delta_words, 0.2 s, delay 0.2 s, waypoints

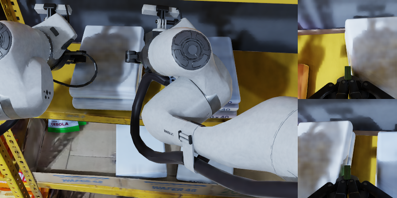R -22 669 722, -26 69 68, 97 21 15, 0. L -205 673 730, 19 73 66, 98 -10 -16, 0. Camera 1101, -1 75 66, 100 2 0

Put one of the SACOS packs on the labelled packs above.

R right 5 near 5 ccw 1 tipleft 1 open 1 L left 4 up 2 near 2 cw 1 tipright 1
